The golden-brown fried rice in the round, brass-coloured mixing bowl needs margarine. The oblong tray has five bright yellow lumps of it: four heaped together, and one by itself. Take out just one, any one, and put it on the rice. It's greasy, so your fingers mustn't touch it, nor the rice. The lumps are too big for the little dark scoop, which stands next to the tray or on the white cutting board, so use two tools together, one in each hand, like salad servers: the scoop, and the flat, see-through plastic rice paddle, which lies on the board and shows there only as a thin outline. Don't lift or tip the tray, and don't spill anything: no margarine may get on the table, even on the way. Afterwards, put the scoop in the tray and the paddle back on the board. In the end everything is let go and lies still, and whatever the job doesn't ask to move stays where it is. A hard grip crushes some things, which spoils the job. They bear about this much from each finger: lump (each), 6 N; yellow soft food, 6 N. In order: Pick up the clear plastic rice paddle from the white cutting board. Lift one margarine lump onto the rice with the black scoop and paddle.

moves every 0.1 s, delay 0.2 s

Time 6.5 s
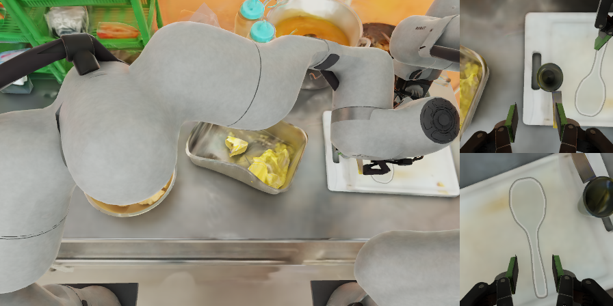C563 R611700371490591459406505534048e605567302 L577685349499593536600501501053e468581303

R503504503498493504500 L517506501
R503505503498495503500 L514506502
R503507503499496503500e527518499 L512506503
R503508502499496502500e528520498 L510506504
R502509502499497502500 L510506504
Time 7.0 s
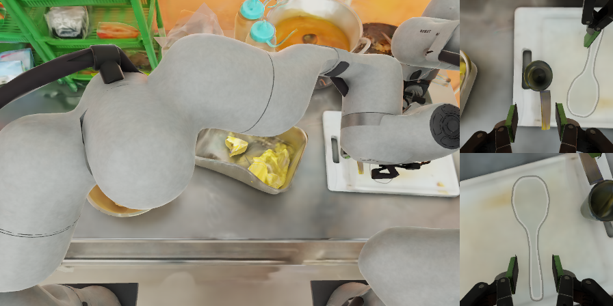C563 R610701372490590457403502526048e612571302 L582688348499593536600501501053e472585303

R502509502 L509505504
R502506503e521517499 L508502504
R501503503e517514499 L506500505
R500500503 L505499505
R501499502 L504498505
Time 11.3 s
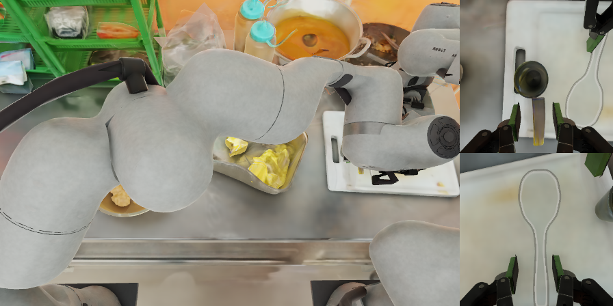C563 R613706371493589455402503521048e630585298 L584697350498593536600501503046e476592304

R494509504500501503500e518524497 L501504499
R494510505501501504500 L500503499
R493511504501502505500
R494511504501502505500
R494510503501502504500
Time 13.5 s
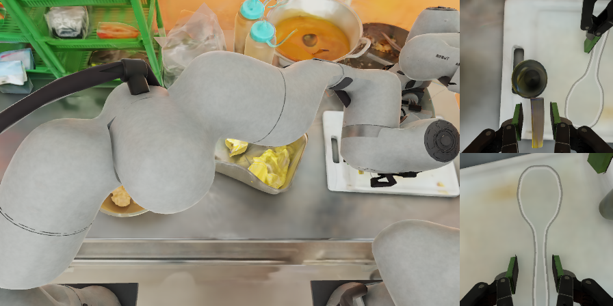C563 R613709371494589455402504521048e636592297 L584698349499593537600500503040e476592304

R493500504501502505491 L501499501500500500494
R496500502500501503491 L501499501500500500494
R496500501500500502491e506508498 L501499501500500500495
R495501500e505508499
R496501500
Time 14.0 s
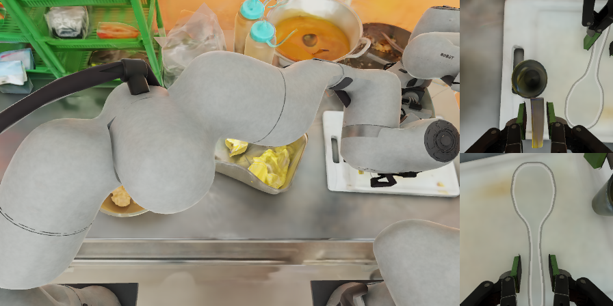C563 R611709372489589456403500523039e638595296 L584698349499593537600500503030e476592304

R498501500
hold
R500501500500500500490 L500500500500500501495
R500501500500500500490 L500501500500500501495
R499502500500500500463 L500501500500500501471
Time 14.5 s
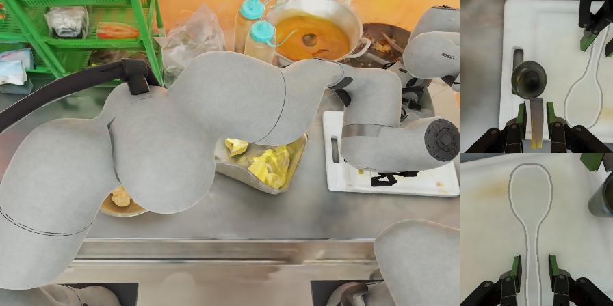C563 R610709372488589456403498523038e639596296 L585698350499593537600500503030e476592304

R499503500500500500472 L500501500500500501475
R498503500500500500473e505508499 L500501499500500501477
R498503500500500500478e505508499 L499501499500500501484
R498503500500500501478 L499501499500500501484
R499503500500501501478 L499501500500500500484
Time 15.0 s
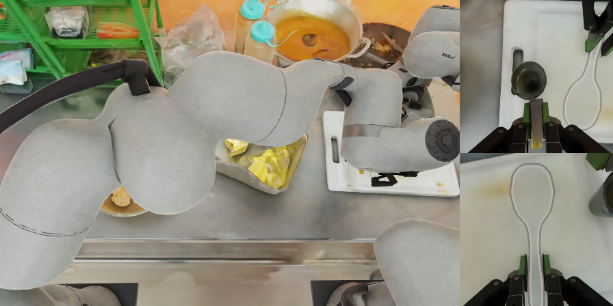C563 R611709372489589456403499523023e640596296 L585698350499593538600500503017e477592303

R499503499
R499503499
R499503499
R499503499
R499497499 L498489501
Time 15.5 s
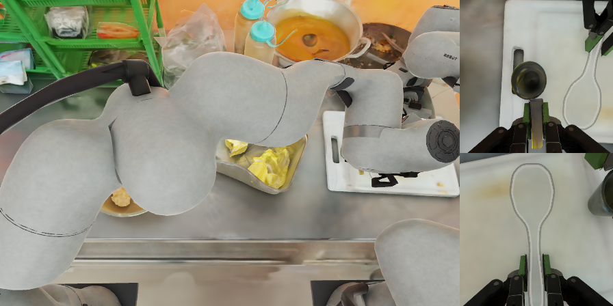C563 R610709372488589456403498524023e641598295 L585698350499593538600500503017e476592303

R499492499 L496478501
R498481498 L490467501498507502490
R498470497 L482458501497514505490
R498461496 L473456500495521507490
R497456495 L465458498494524508490
R495454493e494477488 L458464496494526508490
R494453492e492475489 L453468495494527508490
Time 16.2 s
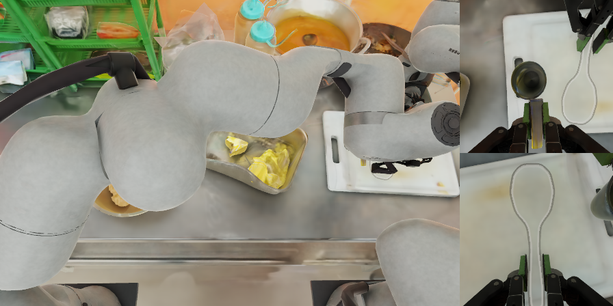C563 R610703374487589457403497523023e641597294 L584688352501593536599503490017e473588304

R491454491498502497490 L451472494494528507490
R488455491499503496490 L450474493494528506490
R486457491500506493490 L448476493495529505490
R486459489500507491490 L446478494495529505490
R485461487500508490490 L443480494496529505490
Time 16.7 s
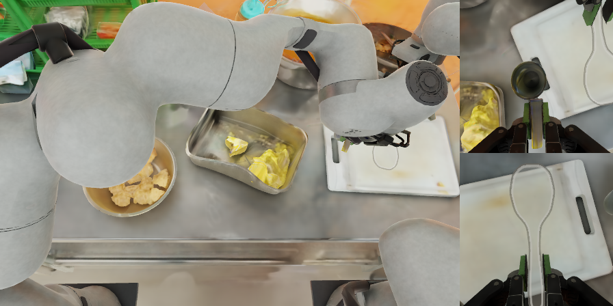C563 R607690375485590459404496527023e641594290 L571678354503596529590510457017e460577306

R484464487500509489490 L442481495496528504490
R482468488501509489490 L441483495497528504490
R481471489501509489490 L440484496497528504490
R479475491502510490490 L440486496498528503490
R478478491503510490490 L440488496498528503490
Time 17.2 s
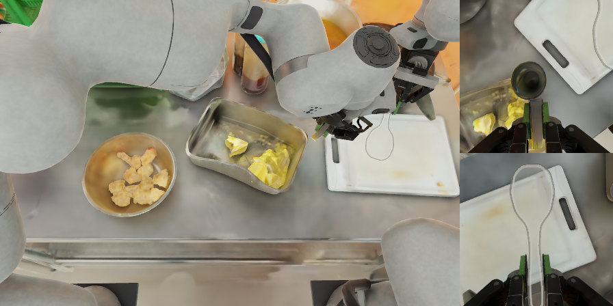C563 R601676375489592464408504539023e638586287 L553672356508598519566510426017e443567304

R477481492503510490490 L440490497498528502490
R477483491503510490490 L440492498499528502490
R476485492502511490490e465456491 L441494499499528502490
R475487492502511490490e464457491 L442497499500528502490
R476489493503511490490 L444499499500527501490
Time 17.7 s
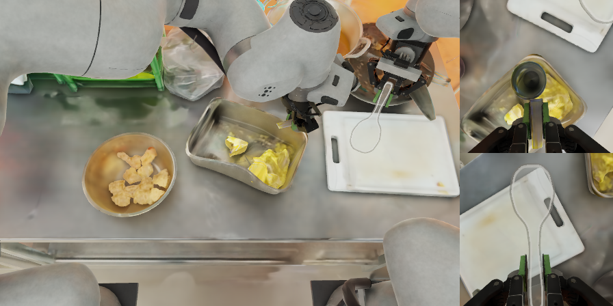C563 R593670375491595470414508550023e635580284 L537668358512599512539506408017e430561300

R476490493503511489490 L446501499500527501490
R476493492503511490490 L448502499500527500490
R476495492503511490490 L451504499500528500490
R475498492503511491490 L455505498499528499490
R475499493503511491490 L459506497497528498490
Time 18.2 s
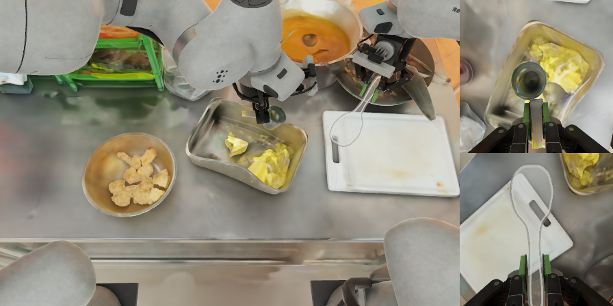C563 R583665376495597476423511563023e630574283 L517666361514599506504506400017e416558296

R475501493503511491490 L462507495496529497490
R476502493503512491490 L465507496496529496490
R476504493503512491490e455465496 L468507496496529494490
R476505494503512490490e454465496 L470507496497529494490
R478507494504512490490 L472507496497529493490
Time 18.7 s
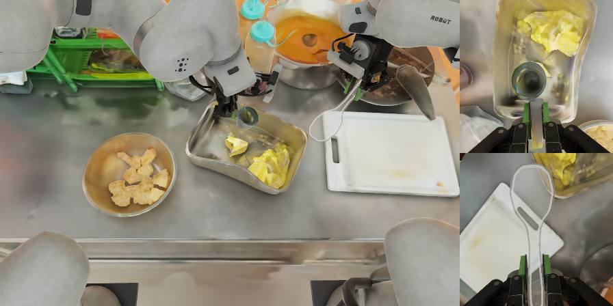C563 R573664376497598483433511574023e625569282 L501668364515599500470504405017e404560295

R478508495504512490490 L474508495497530493490
R478510495504512490490 L477508495498530493490
R478512496503512491490 L478508496498529493490
R478513496504512491490 L481508498499529492490
R478514497504512491490 L482509499499529492490
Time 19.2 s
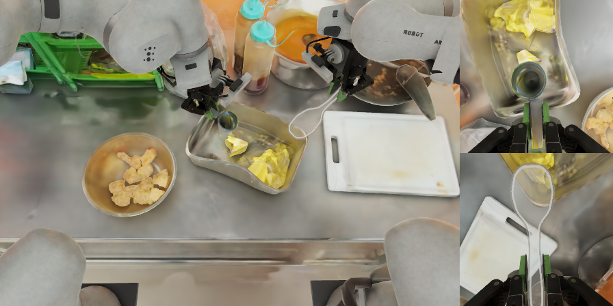C563 R564665375501599489446509583023e619564282 L489671366519598491439505421017e391568298

R479514498504512491490 L484509500499529492490
R480515498504512491490 L486510500500528491490
R482516499504512491490 L489510500500528491490
R484517499505512491490 L491510499500528490490
R491515499503509492490 L495506498500521493490
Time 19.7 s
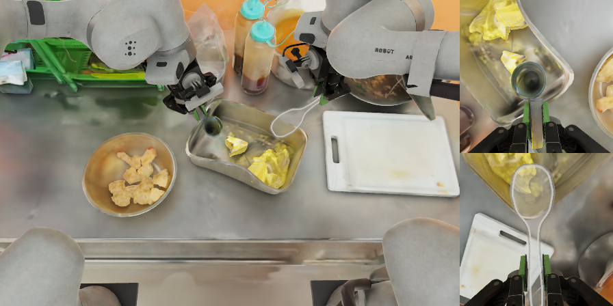C563 R555667375504600495459506591023e612560282 L482675367522596484416510447017e382576302

R494515500503509493490 L497506498500519493490
R496515501503509493490 L499505497501518493490
R496515501504509494490 L499506497501518494490
R498513501503507494490 L500504497501513495490
R499512501502506494490 L501504497500512495490
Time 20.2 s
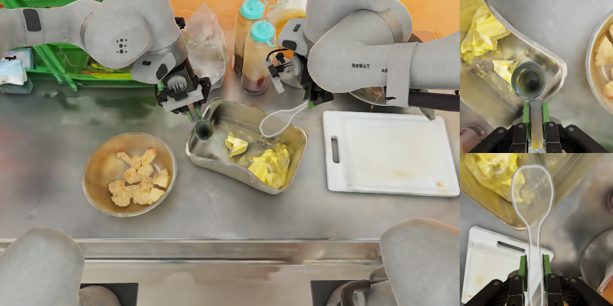C563 R549671374507600500469503595023e605557283 L479679368525594478406518470017e377583304

R500512501502506494490 L502504497501513495490
R499512502503507494490 L502504497501514495490
R500512501503507494490 L503504497501513495490
R501512501503506494490 L503504497501512496490
R503510501502505494490 L504502497500509497490
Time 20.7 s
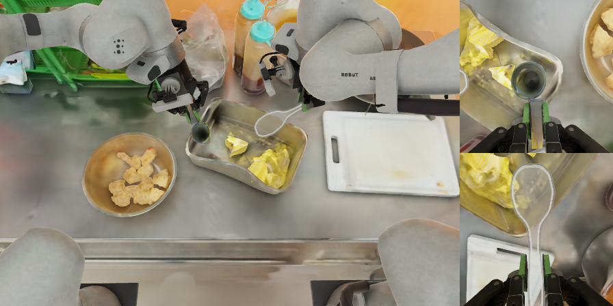C563 R546673374508600502475500597023e601556284 L478681368526593475404523483017e375587306

R505508502502504495490 L504501497500507498490
R505506502501503495490 L504499497500505498490
R506505502501502495490 L503499498501503499490
R506505502501502495490 L503499497501503499490
R506505502501502495490 L502499497
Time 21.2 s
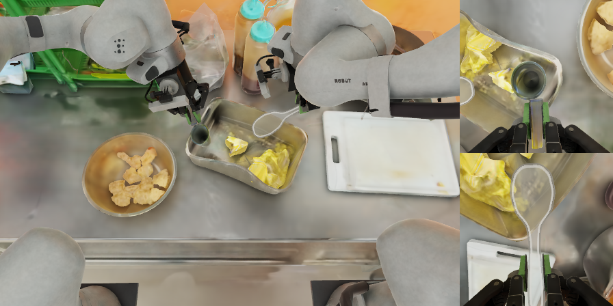C563 R545674374509600503478499598023e599555284 L478682368527593473404525490017e375589307

R507504502501501495490 L502499497
R508502502501500494490 L502498497
R508500502501499494490 L502498497
R508500502501499495490 L501498498
R506500502501499497490 L500498498
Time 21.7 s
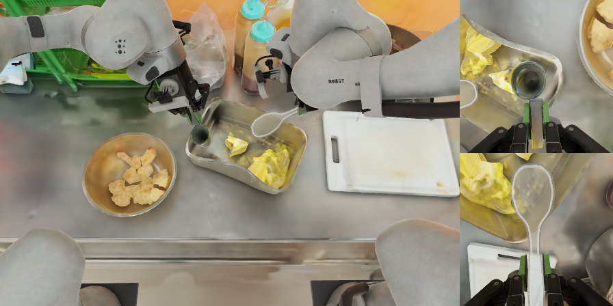C563 R545676374510599503481499598023e595554284 L479682367527593474404526492017e375589307

R505500501 L499499498
R502500500
hold
hold
hold
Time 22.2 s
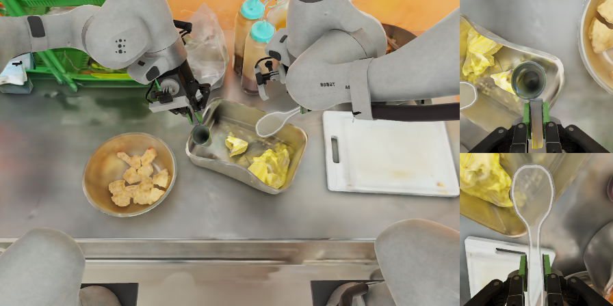C563 R547676375515599505480498598023e590552282 L479682367527593473404526493017e374590307

hold
hold
hold
R498500499
R497500499
R497500498
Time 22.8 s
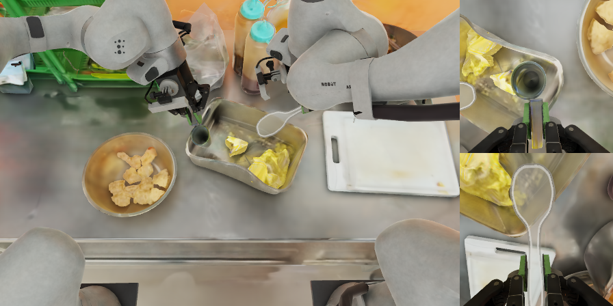C563 R547676375515599505480498598023e590552282 L479682367527593473404526493017e374590307

R497500498
R497500499
hold
hold
hold
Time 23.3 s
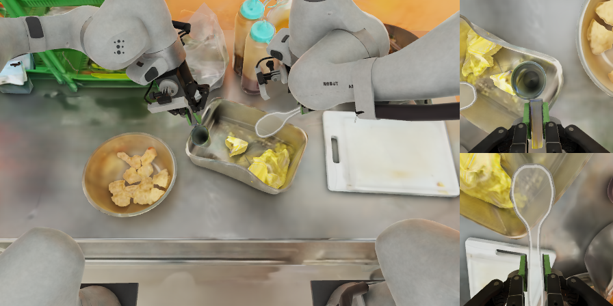C563 R547676375513599504480499598023e591552283 L479682367527593473404526493017e374590307

hold
hold
R497509498500499497490 L504511499502504497490
R493519496500499495490 L508521498505509493490
R491527496500499495490 L512529498504509492490
R493529499501499495490 L515533499502506491490
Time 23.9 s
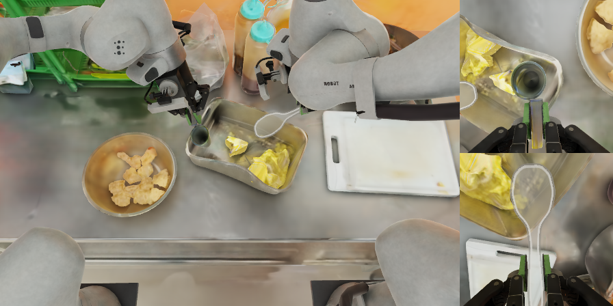C563 R546677374512599503480499598023e592553283 L479682367527593475404526495017e374590307

R497520503502501495490 L513526500500503493490
R499516504503502496490 L515522502500502495490
R499513505503502498490 L515519503500502497490
R499510505503502498490 L512516504
R498511504503502499490 L511515505
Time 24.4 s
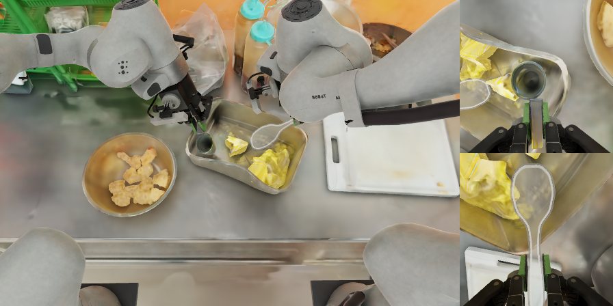C563 R543685372515599502477502597023e589554289 L482691366532592476406533501017e373595309

R497510504502502499490 L509514507
R497510504502502499490 L509513508
R497508504502502499490 L507512509
R496508505503502499490 L508512509
R496508506503502499490 L508512509
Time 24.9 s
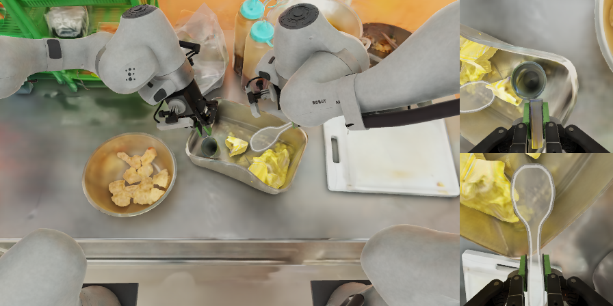C563 R543688371516599502477502597023e589555291 L485695366532592476406534502017e374596311

R496509505503502499490 L509512509
R497508505503502499490 L508511508
R498505505503502499490 L507509508
R499503506502502499490 L505507508
R499502505502502499490 L504506508
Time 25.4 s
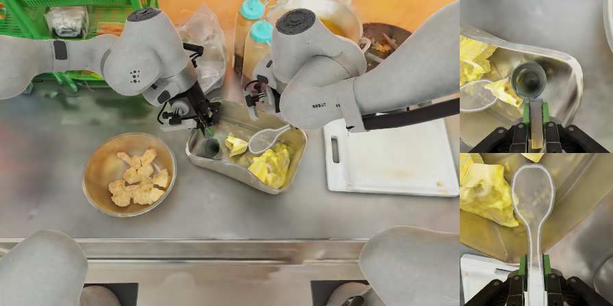C563 R542691371515599502477502597023e590556293 L486697366532592476406534503017e376597313

R499502505502502499490 L503506508
R499502505502502499490 L503506507
R499502505502502499490 L503505506
R499501505 L503503504
R499500504 L502501502
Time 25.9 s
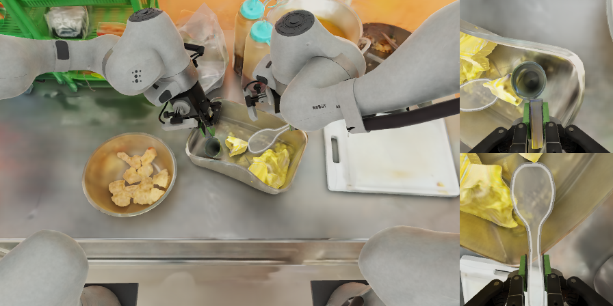C563 R542691372516599503478501597023e590557293 L487698367532592476406534502017e376598314

R500499503
R500499501
L498499499
L498499499
L498499499
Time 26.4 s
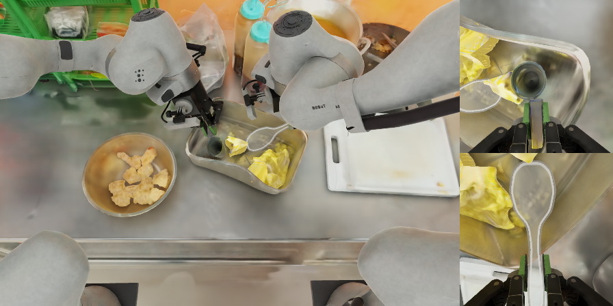C563 R542692373516599504479500598023e590557294 L488699368533591476406534502017e377599315

L498499499
L498499499
L498499499
L498499499
L498499499
L498499499
L498499499
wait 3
R502499500 L500499498
R502499500 L500500498
R502500500 L500500498
R503501500 L503500498
R503502500 L506499498
R503502500 L505499499
R503502500 L505500500
R503502500 L504501501
R503502500 L503501501
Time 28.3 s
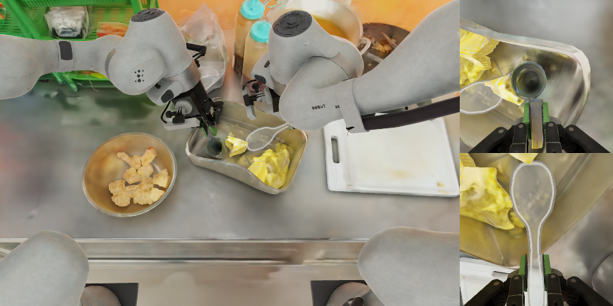C563 R541691373516599504478500598023e590557294 L488698368533591476406534503017e377599315

R503502500 L503501501
R502502500 L503501501
R501501499 L503501501
L503501501
L502501502
L501501502
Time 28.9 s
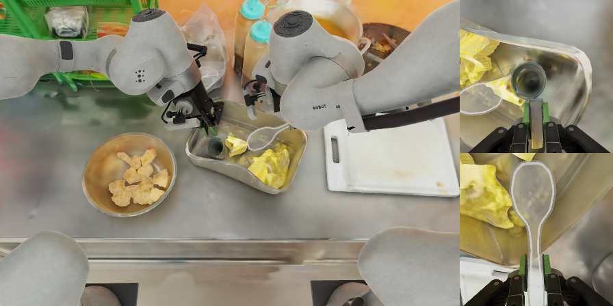C563 R542692373516599504479500598023e590557294 L489698368533591476406535503017e377599315

L500501503
L499501503
L499501503
L500501503
hold
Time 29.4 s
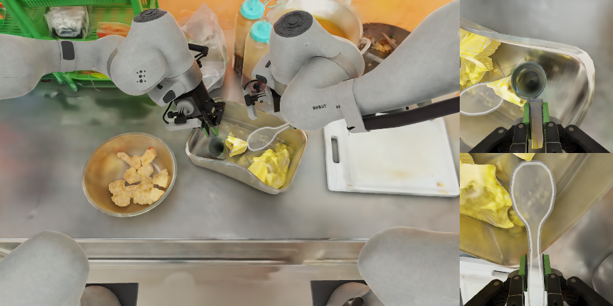C563 R542692373516599504479500598023e590557294 L489698368533591476406534503017e378599315

hold
hold
hold
hold
L498499499
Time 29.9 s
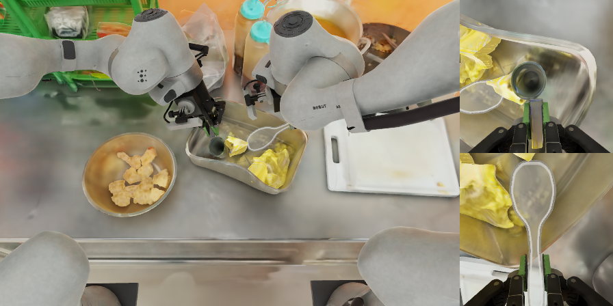C563 R542692373516599504479500598023e590557294 L489699368533591476406534502017e378599316

L498499499
hold
hold
hold
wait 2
L500500498
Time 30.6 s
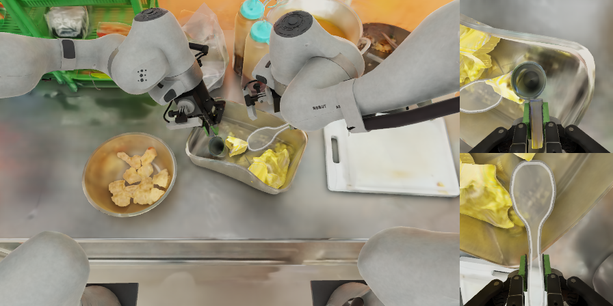C563 R542692373516599504479500598023e590557294 L489699368532592476406534502017e379598316

L503500499
L505500500
L506500500
L508500501
L510500502
L512500503
L513501505
L513501506
L513501507
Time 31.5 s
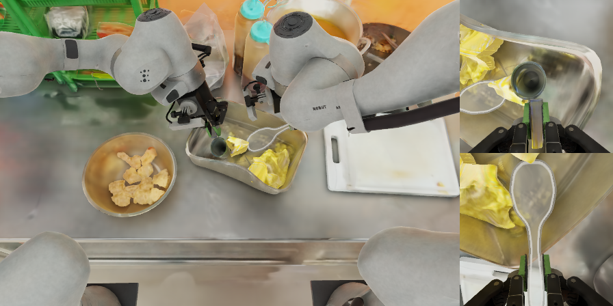C563 R542692372516599503479500598023e590557294 L491698368532591476406534503017e379598316

L515501507
L500500500500500500490
L500500500
hold
hold
